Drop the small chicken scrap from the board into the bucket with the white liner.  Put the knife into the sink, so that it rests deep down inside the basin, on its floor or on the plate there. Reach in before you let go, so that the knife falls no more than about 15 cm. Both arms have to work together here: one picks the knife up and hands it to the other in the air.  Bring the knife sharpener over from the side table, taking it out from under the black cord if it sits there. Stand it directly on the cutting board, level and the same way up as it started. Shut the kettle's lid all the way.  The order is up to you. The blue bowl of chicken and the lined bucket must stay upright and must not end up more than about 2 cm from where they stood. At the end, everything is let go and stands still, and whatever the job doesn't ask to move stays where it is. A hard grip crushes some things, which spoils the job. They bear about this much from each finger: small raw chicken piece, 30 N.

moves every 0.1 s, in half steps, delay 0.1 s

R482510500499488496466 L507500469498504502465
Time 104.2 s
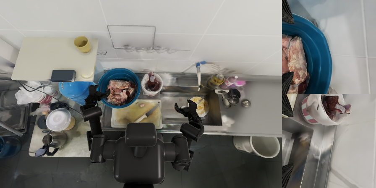C573 R580787327478558579597502526095e568777209 L421785359527556578595499468095e418779239

R463520500495478493465 L514500436498508502465
R441534497492466488470 L518502398497512503469
R428538501491458484484 L524504374495514505483
R423544497489456483500e586472509 L525506366493516505495
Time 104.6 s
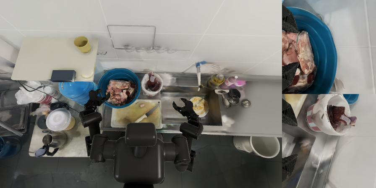C573 R572790328468561572590497543062e575775208 L424784345531557576592500462063e417779228

R425542498489454483500e587472523 L526506364493516505500
R429542497490454481500 L522506364493514505500
R426540500492454482500 L524506362493514505500
R426538502491454484500 L526510364490516506500
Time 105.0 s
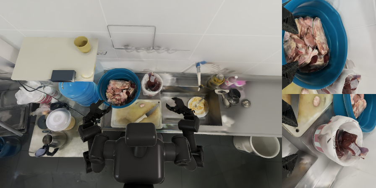C573 R556799327455570555572491569061e590770214 L431784318539561569587502450061e420772202

R428536503491454484500 L528514365490516506500e562396350
R429534505494456482500 L544530376490516506500e557366355
R429534505494456482500 L552550383488516508500
R427534504494454482500 L579570409487518505500
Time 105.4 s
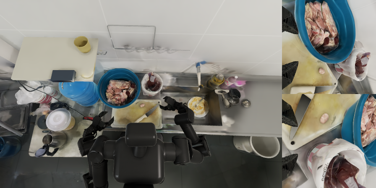C573 R541807327449579535545490589061e599766229 L439787295544564563580504440061e430753175

R428534509494454482500 L595584431485518503500e439402462
R428532509494456482500 L611588459488520499500e403462503
R430530511493456484500 L613592472490522500500
R428530511495454485500 L614588486492520498500
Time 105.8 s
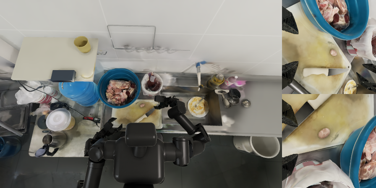C573 R526815326451586513513492599061e600764248 L456804284547571552572503430061e421738168

R426530512495456485500 L612586492494518501500
R430526509495460487500 L601574496496516501500e473574559
R436522511495464487500 L593564496496516499500e488568557
R453516508496474491500 L566548498498512500500
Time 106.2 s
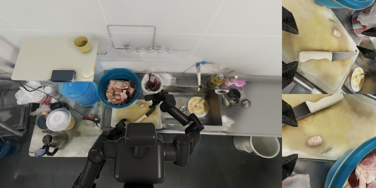C573 R513822327460591495482498598061e592763264 L476821282552574543563501423061e413750178

R464510506499482494500 L549534501498508500500
R483506504499492496500 L522518501
R492500500 L510504502
hold
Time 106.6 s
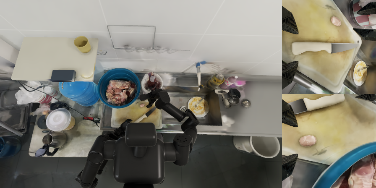C573 R507825328464593489471500596061e586762272 L483827282554574540560500420061e414757184

hold
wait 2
R488520497500496500500 L512516511
R479540495500492502500 L524530522
R472554490500492502500 L534540532
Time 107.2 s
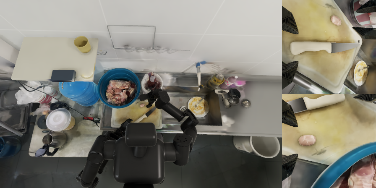C573 R506827328465593489469500595061e584762272 L485829283554575539559500420061e415759185

R472560488500494500500 L537542535
R476552487 L529534527
R484538490 L520524519
R489524494 L514516511e495514521
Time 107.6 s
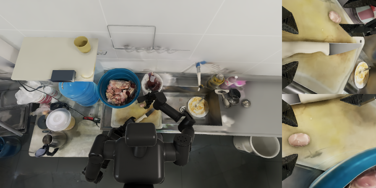C573 R501837326465593488466500594061e580765272 L491837288554575539559500420061e419766191

R493518494 L510510508e489510520
R495510497 L503506505
R498504498
hold
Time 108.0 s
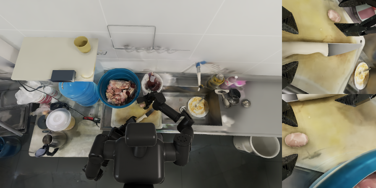C573 R500839326465593487466500594061e579765271 L493838290554574540560500420061e419768194

hold
hold
R498502498500500500462 L502500500500500500460
R498502500500500500462 L500500500500500500460
R498502500500500500471 L500500500500500500460
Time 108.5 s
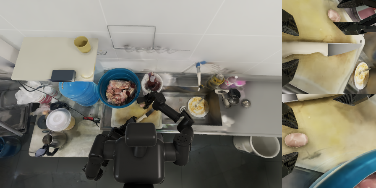C573 R500839326465593487466500594044e579766271 L493838290554574540559500420044e419768194

R500500500500500500488 L500500500500500500466
R500500500500500500493 L500500498500500500469
R500502500500500500493 L500500500500500500469
R500502500500500500494 L500500500500500500469
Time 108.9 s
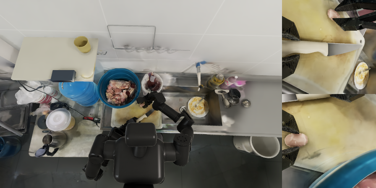C573 R500839326465593488466500594030e579766271 L493838290554574540559500420032e418768194

R500500500500500500504
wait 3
R503470503504508501500 L497470495500502500490
R507440506508518502500 L494440489500506500490
R512404511512526503500 L488416499502526498490
R515384514514530501500 L475412511500542498490
R516374522516530503500 L458424534504546501490
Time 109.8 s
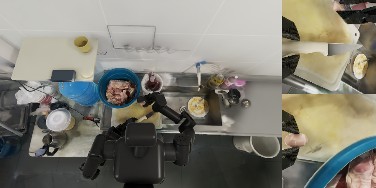C573 R502826328464593499481494598030e582765269 L491828287559575530548497412032e411766198

R516374528516530503500 L456436542508548502490
R524376542518532502500 L458450540508544502490
R523378546518530502500 L461458537506538501490
R532388558518532502500 L471470528504526501490
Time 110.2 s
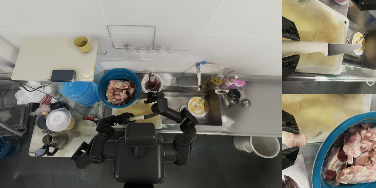C573 R506802334464592517505484598030e584762273 L484816291566574510516498401032e396765215

R539394572520534502500 L478478524504518501490
R554428588520534502500 L491486512502510500490
R566458601520534500500 L496494509
R566506590516536501500e492516490
